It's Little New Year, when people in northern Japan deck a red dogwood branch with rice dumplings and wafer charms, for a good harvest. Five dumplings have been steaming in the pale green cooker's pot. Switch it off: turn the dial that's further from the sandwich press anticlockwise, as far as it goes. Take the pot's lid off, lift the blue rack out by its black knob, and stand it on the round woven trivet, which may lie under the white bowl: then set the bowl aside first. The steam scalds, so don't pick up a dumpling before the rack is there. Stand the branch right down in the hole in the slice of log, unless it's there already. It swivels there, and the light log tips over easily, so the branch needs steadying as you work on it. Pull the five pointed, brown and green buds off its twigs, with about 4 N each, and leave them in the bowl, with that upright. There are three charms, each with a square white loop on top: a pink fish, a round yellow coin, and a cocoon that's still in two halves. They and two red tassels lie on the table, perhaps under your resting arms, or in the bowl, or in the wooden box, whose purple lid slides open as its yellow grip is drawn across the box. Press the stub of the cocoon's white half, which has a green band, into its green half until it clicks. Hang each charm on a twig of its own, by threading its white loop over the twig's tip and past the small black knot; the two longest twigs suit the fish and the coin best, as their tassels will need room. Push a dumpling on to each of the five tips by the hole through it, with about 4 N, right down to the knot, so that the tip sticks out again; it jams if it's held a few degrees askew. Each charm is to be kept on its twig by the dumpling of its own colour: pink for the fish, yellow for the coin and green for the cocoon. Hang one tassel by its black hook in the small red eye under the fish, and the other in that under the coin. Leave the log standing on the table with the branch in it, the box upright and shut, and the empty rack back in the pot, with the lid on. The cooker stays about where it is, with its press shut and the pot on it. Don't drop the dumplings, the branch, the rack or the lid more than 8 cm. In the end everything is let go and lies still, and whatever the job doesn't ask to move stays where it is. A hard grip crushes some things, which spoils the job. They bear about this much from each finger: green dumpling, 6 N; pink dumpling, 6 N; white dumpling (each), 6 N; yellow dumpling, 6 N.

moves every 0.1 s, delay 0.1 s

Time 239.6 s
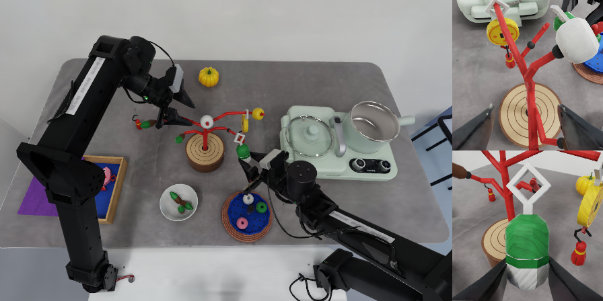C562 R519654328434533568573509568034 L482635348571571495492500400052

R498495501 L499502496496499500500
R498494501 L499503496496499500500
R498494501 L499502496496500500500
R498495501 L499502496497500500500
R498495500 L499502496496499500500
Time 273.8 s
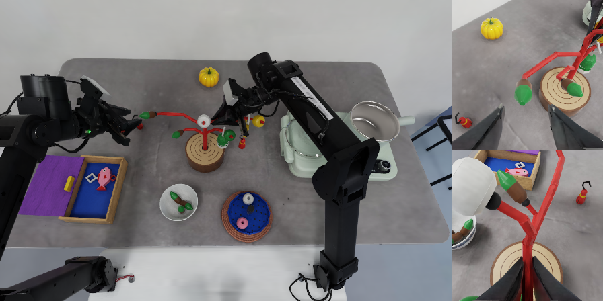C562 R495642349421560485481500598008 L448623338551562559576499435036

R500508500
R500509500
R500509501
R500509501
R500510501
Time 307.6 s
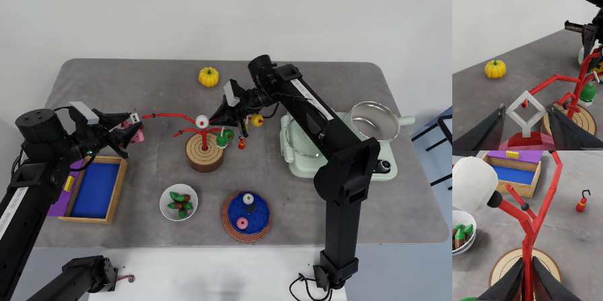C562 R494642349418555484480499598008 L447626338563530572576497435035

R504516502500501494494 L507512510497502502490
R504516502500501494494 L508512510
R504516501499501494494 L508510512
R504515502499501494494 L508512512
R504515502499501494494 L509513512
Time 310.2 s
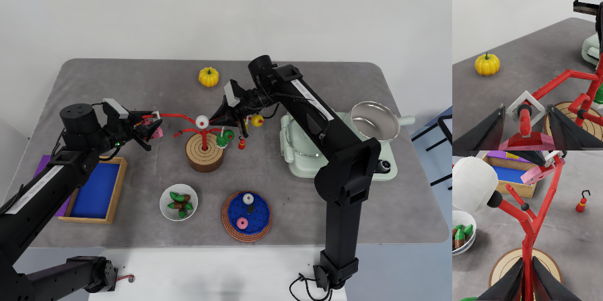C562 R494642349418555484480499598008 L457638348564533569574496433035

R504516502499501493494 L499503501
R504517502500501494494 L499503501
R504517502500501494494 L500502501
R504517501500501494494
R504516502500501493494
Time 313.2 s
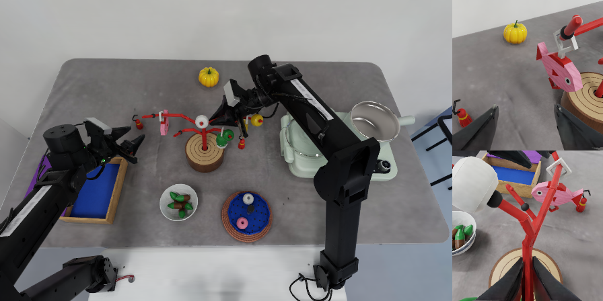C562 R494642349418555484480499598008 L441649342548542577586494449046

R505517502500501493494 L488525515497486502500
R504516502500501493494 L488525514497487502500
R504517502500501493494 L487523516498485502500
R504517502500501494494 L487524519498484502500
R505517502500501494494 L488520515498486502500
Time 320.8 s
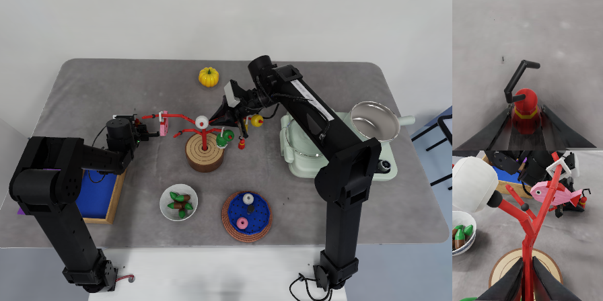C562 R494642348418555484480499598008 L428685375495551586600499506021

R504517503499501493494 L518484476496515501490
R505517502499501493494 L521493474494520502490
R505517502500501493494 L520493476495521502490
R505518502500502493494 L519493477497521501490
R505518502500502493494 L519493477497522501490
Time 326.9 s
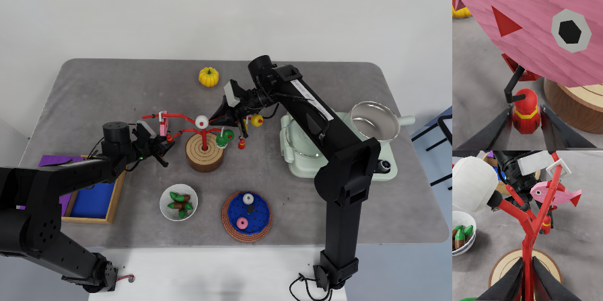C562 R494642349418555484480499598008 L461674351562551560570499428022

R505517502500502493494 L499502501
R505518502499502493494 L499502501
R505518502499501493494
R505517502499501493494
R505517502500502493494
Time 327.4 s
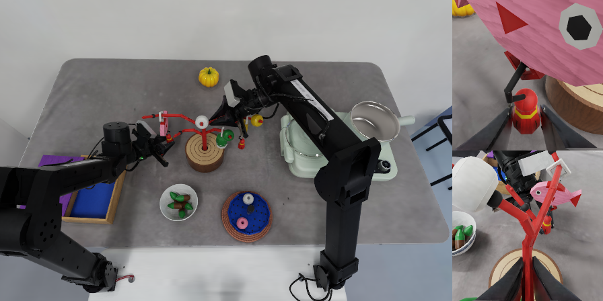C562 R494642349418555484480499598008 L461675352562551560570499429022

R505517502500502493494
R505518503499502493494
R504518503499501493494
R504518503499501493494
R505518502499502493494
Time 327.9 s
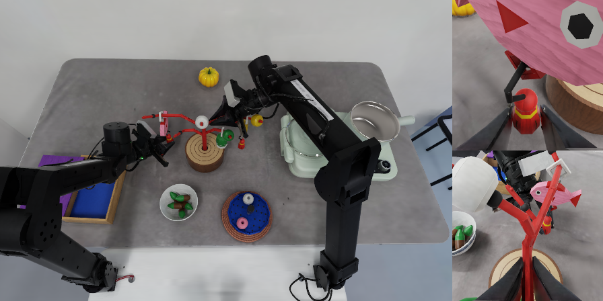C562 R494642349418555484480499598008 L461675352561551560571498429022

R505518502500502493494
R505517502499501493494
R505517503499501493494
R504517502499501493494
R505518502500502493494
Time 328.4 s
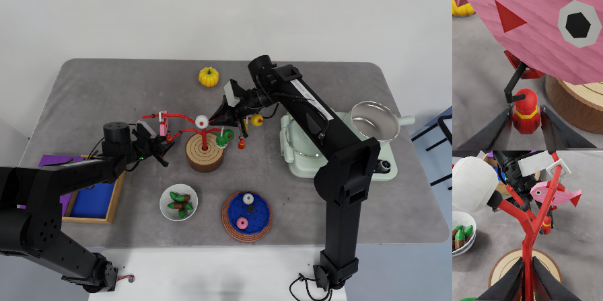C562 R494642349418555484480499598008 L461675351561551560571498429022

R505518502500502493494
R505518502500501493494
R504518502499501493494
R504517503499502493494
R505517503500502493494
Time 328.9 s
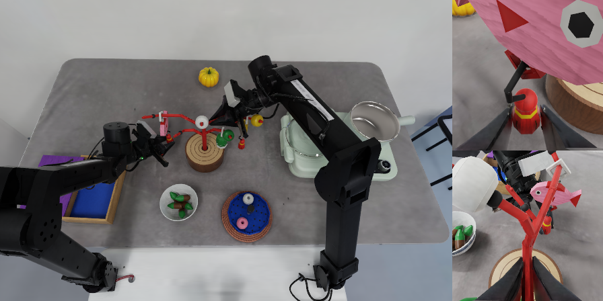C562 R494642348418554484480499598008 L461675351561551560571498429022

R505518502499501493494
R505518502499501493494 L500500500500500500525
R505518502500501493494 L500500500500500500525
R504518502500501493494 L500500500500500500517
R504518502500502493494
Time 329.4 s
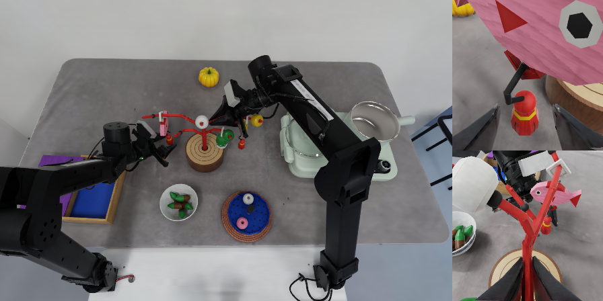C562 R494642349418554484480499598008 L461675352561551560571498429044

R505517502499502493494
R505517503499502493494
R504517503499501493494
R504518503499501493494 L492494492
R505518502499502493494 L484487485
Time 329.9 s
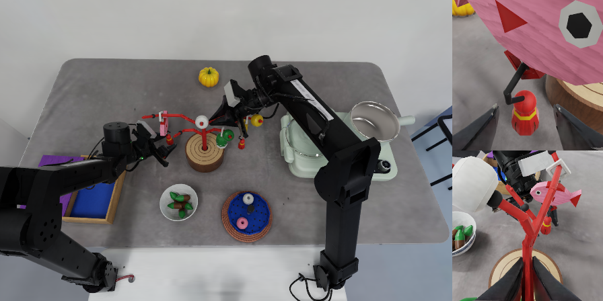C562 R494642349418554484480499598008 L460675351561551560571498429045

R505518502500502493494 L483482477
R505518502500501493494 L488484473
R505517502499501493494 L512492464
R505517502499501493494 L533497459
R504518502500501493494 L545500458
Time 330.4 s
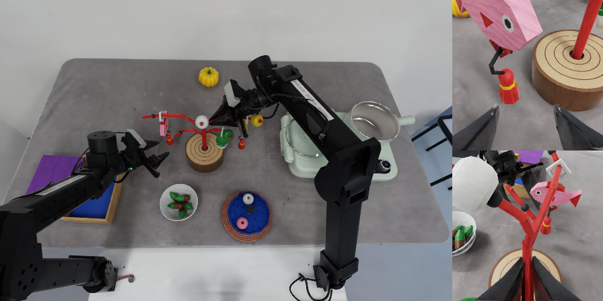C562 R494642349418554484480499598008 L459669338561551560570499429045

R504518502500501493494 L542498462500500500500
R505518502500502493494 L537498466504512512500
R505518502499502493494 L533499469508524523500
R505518502499502492494 L528502471512532530500
R504517502499501492494 L525503472513536532500
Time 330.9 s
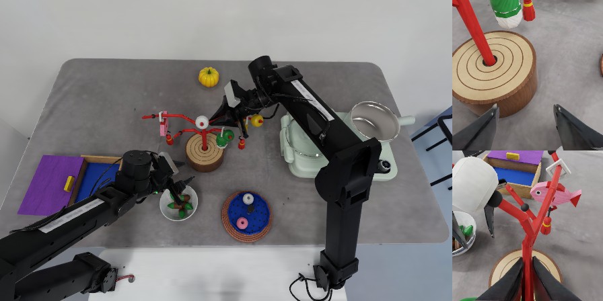C562 R494642348418554484480499598008 L478669322564558551557509419045

R504517503500501493494 L523503473513538531500
R505518503500502493494 L522503474513540530500
R505518502500502493494 L520504474514541528500
R505518502499502493494 L519503475514542526500
R505518503499502493494 L518502476514543525500
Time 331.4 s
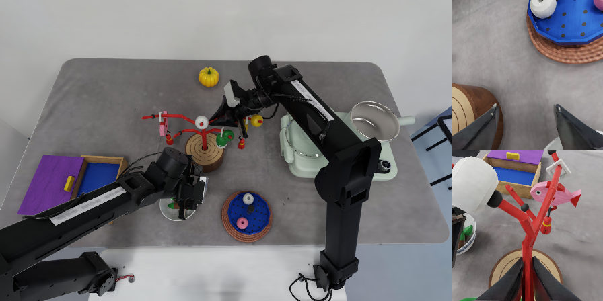C562 R494642348418555484480499598008 L491670309556578528490540409045

R505517503499501493494 L517502477514543524500
R505518503499501493494 L517502477514544523500
R505518502499502493494 L516502478514544523500
R505518503500502493494 L517501478513545522500
R505517502499502493494 L517501477513545522500
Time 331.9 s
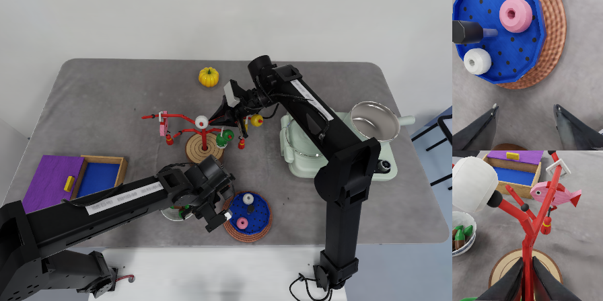C562 R494642348418555484480499598008 L502671298536592514419538456045

R505517503499501493494 L518501475512545521500
R505517502499501493494 L518502475512545521500
R505518502500502493494 L522502472512546521500
R505518502500502493494 L525501468512546521500
R505517503499502493494 L513501479507529514500
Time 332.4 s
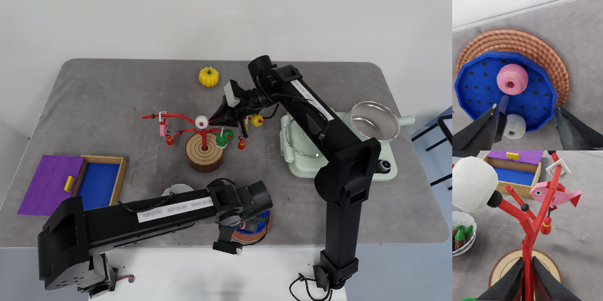C562 R494642348418555484480499598008 L515672286516598515405511529045

R505517503499501493494 L499501492503512508500
R505518503499501493494 L493499502501503504500
R505518502500501493494 L495499502
R505517502500502493494 L496500500
R505518502500502493494 L496500500
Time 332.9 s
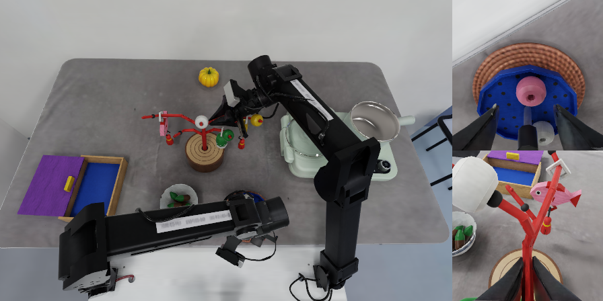C562 R494642348418555484480499598008 L517672282511598518411502546045

R505518503499502493494 L496500500
R505517503499501493494 L496500500
R505518503499501493494 L496500500
R505518502499502493494 L496499500
R505518502500502493494 L498499500
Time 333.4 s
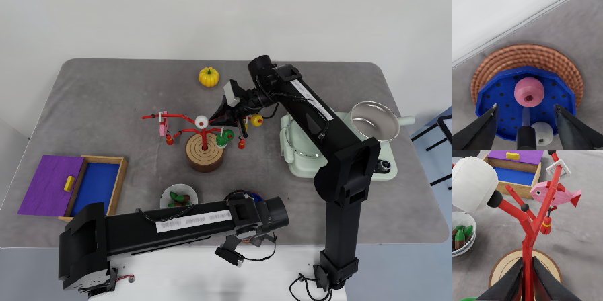C562 R494642349418555484480499598008 L517673282510598517411501546045

R505517502500502493494
R505517503499501493494
R505517503499501492494
R505517502499502493494
R505518502500502493494 L500501501495504503500
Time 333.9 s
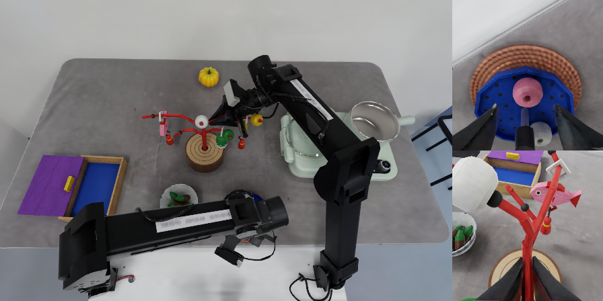C562 R494642349418554484480499598008 L517672283510598517411501546045

R505518502500502493494 L500502503490509506500
R505518503499501493494 L499504503487512508500
R505517503499501493494 L498504501487513509500
R505518502499502493494 L497509499491510507500
R505518502500502493494 L496514498494506504500
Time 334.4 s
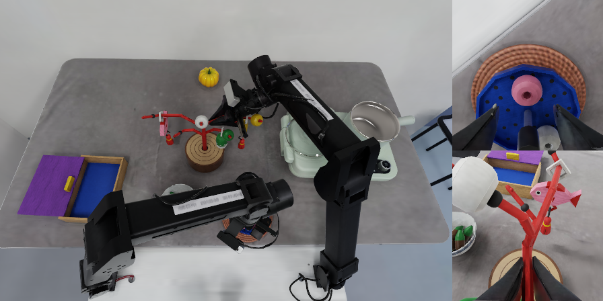C562 R494642349418554484480499598008 L517673285503600502418501557045

R505517502500502493494 L498510497497503502500
R505517503499501492494 L499510498
R505517503499501492494 L499511498
R505518502500502493494 L499512498
R505518502500502493494 L499509498
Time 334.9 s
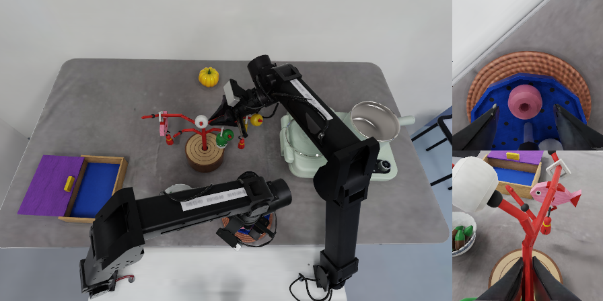C562 R494642349418555484480499598008 L517677285500600499420501560045

R505518503500502493494 L499508498
R505518503499502493494 L499509498
R505518503499502493494 L499510498
R505517503499501493494 L499510499
R505518503499501493494 L499507499
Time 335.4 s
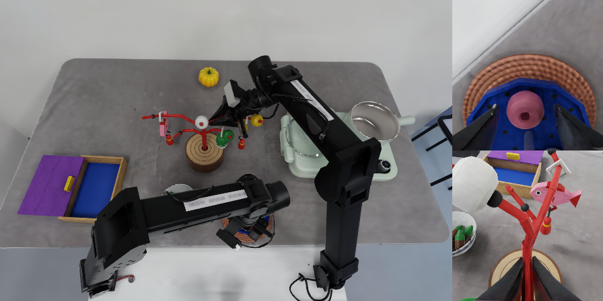C562 R494642348418554484480499598008 L517680285501600499420501560045

R505518502499502493494 L499505499
R505518502500502493494 L499503498
R505517502500502493494 L498503498
R505517502499501493494 L498503498
R505517503499501492494 L498503498
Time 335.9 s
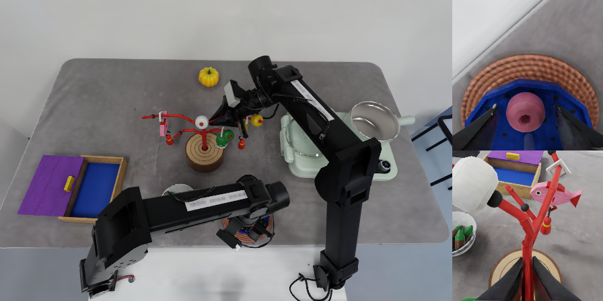C562 R494642348418554484480499598008 L517681285501600499420501560045

R505517503500502493494 L498502498
R505518502500502493494 L498502498
R505518502500502493494 L499502498
R505517503499502492494 L499502498
R505517503499501492494 L498502498499500501495
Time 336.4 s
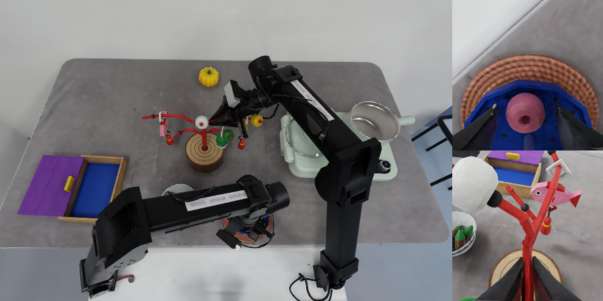C562 R494642348418554484480499598008 L517681285501600499420501560045

R505518503499501493494 L498502498499500501495
R505518502500502493494 L498502498499500501495
R505518502500502493494 L498502498499500501495
R505518503500502493494 L499502498499500501495
R505518503499502493494 L499502499499500501495
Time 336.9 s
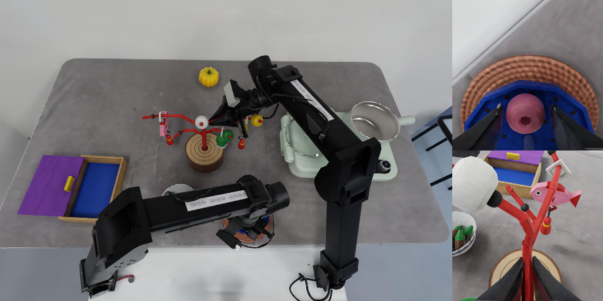C562 R494642348418554484480499598008 L517682285500600499420501560037

R505517503499502492494 L499501499500500500495
R505517502499501492494 L500500499500500500495
R505518502500501493494 L500500500500500500495
R506518503500502493494 L500500500500500500495
R505518503500502493494 L500500500500500500495
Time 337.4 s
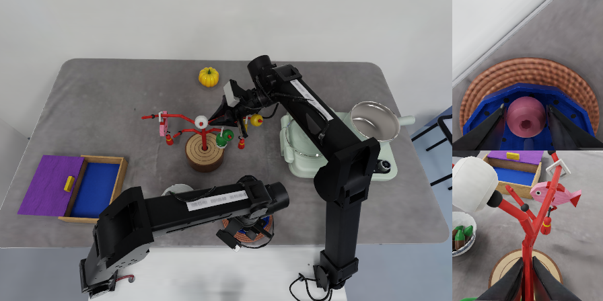C562 R494642348418555484480499598008 L517682285500600498420501560033

R505518503499502493494 L500499500500500500508
R505517503499502493494
R505517502499502493494
R505517502499501493494
R505518503499501493494
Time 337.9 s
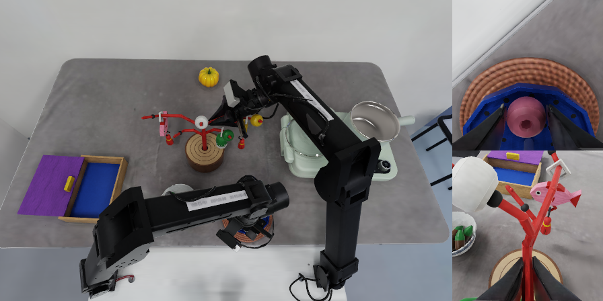C562 R494642348418555484480499598008 L517682285500600498420501560033

R505518503500502493494
R506518502500502493494
R506517502499502493494
R505517503499502493494
R505517503499502493494 L500485500
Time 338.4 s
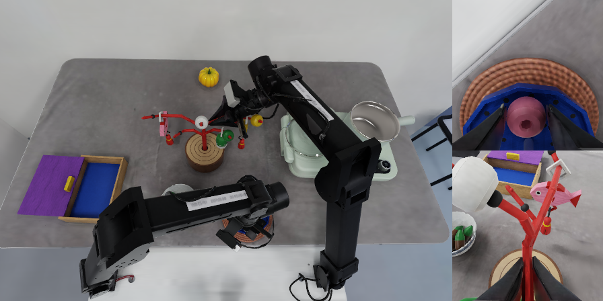C562 R494642348418554484480499598008 L516682285499600498420501560033

R505517503499501493494 L500470500
R505518503499501493494 L492463504499495498500
R505518503500502493494 L484464507499490498500
R505518503500502493494 L471469517497475494500
R505518502499502493494 L462472524495463491500
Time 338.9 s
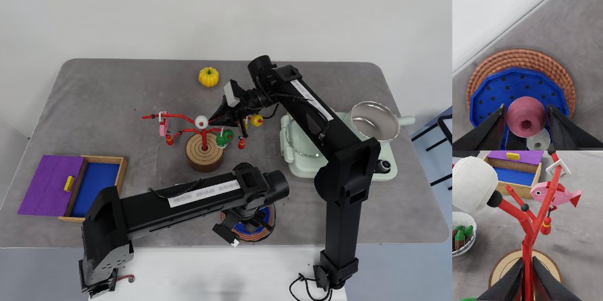C562 R494642348418554484480499598008 L513669287503600498415504553033

R505517503499502493494 L461474527494455488500
R505517503499501492494 L466477525493454487500
R505518502499501492494 L470479521492454486500
R506518502500502493494 L472480521492453486500
R506518502500502493494 L474480520492453485500
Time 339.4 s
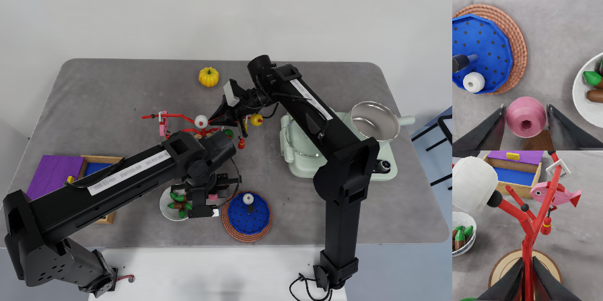C562 R494642349418554484480499598008 L495657299523597498404522486033

R505518503500502493494 L474480520491453484500
R505518503499502493494 L475480521491454483500
R505518503499502493494 L475480521490454482500
R505517503499502492494 L475479522490454481500
R505518503499502492494 L474478522490455480500
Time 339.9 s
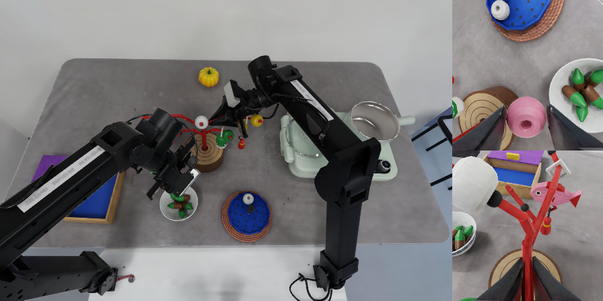C562 R494642348418554484480499598008 L481648309543590510446534423033

R505518502500501493494 L473477523491456479500
R506518503500502493494 L473476524491456477500
R506518503499502493494 L471474526491457476500
R505518503499502493494 L469473528492458475500
R505518503499502493494 L465471530493460474500
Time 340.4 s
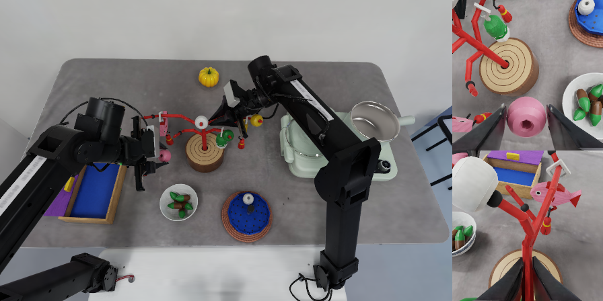C562 R494642348418554484480499598008 L465637320554577534521526406033

R505518503499502493494 L462469532494461473500
R505518503499501493494 L465471531495466475500
R506518503499502493494 L469472529497471478500
R506518502499502493494 L484483528500484486500
R505518502499502493494 L498495528502494493500
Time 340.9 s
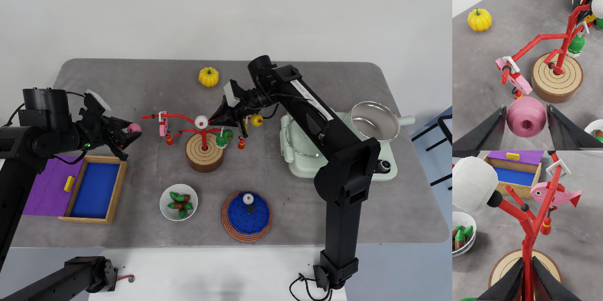C562 R494642348418554484480499598008 L448627333553564556573500431033

R505518502500502492494 L503499518502499497500
R505518502500501492494 L502494509504499499500
R505518503499501492494 L502490505504500499500
R505518503499502493494 L501492504504500500500
R506518502500502493494 L501493504504500500500
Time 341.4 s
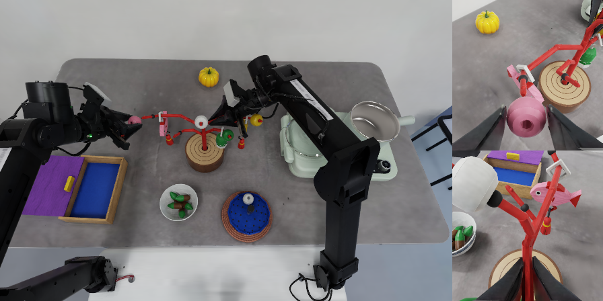C562 R494642349418554484480499598008 L447628338553562557575497434033

R506518502500502493494 L501494503503500500500
R505517503499502492494 L501494503503500500500
R505517503499502492494 L501494503503500500500
R505518503499502492494 L501494504503500499500
R506518503500502493494 L500494504503500499500
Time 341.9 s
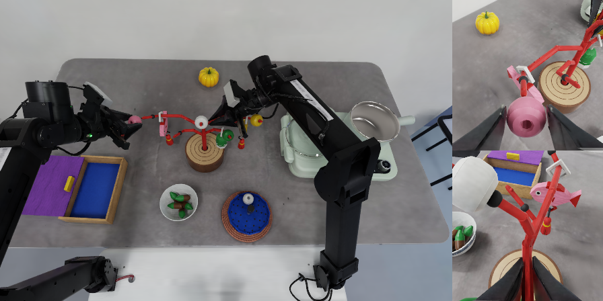C562 R494642348418554484480499598008 L447628338553562557575497434033

R506518503500502493494 L500495503503500500500
R506518503499502493494 L500495503
R505518503499502492494 L500495503
R505518503499502492494 L501495503
R505518503499502493494 L500495503
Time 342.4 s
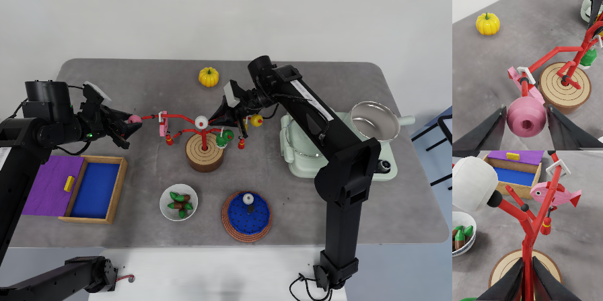C562 R494642348418554484480499598008 L448628338554562557575497434033

R506519503500502493494 L500495503
R506519503499502493494 L500496503
R505518503499502492494 L500496503
R505518503499502492494 L500496503
R505519503499502492494 L500496503
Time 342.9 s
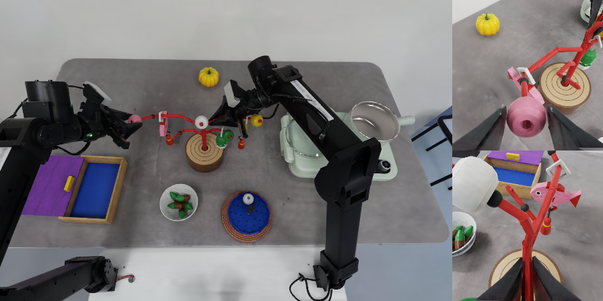C562 R494642348418554484480499598008 L448628338554562557575497433033

R505519503500502493494 L500496503
R505519503500502493494 L500497501
R505519503499501492494
R505518503499501492494
R506518502500501492494
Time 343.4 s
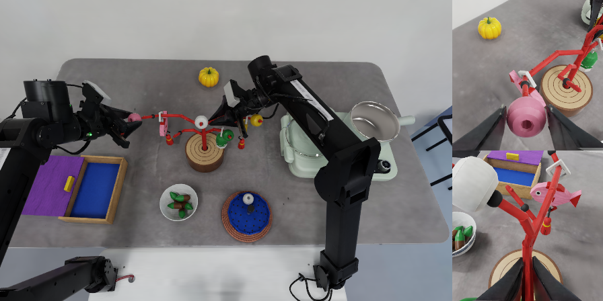C562 R494642348418554484480499598008 L448627339554561559575499433033

R506518502500502493494
R506518503500502493494
R505518503500502493494
R505518503499502492494
R505518503499502492494
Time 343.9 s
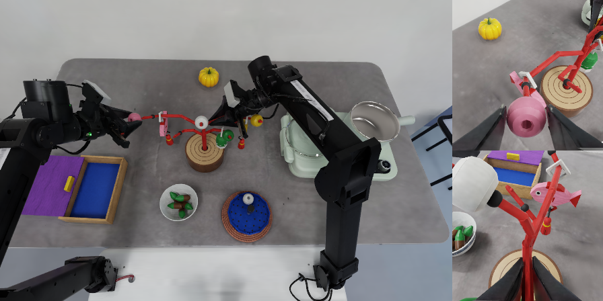C562 R494642348418554484480499598008 L448626339554561559575499433033

R506518503499502492494
R506519503500502493494
R505519503500502493494 L503504503500500499500
R505518503499502492494 L506508506501500498500
R505518503499502492494 L507509509
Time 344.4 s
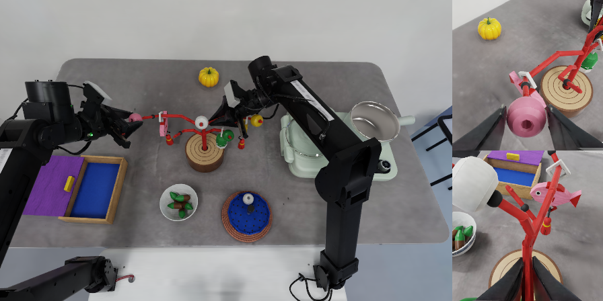C562 R494642348417554484480499598008 L448628339554560559575498433033

R505518503499502492494 L507508510
R505518502500501493494 L508508509
R505518500500500493494 L510511506
R504518500499500493494 L508512502497501499500
R504518499499500493494 L510514501496502499500
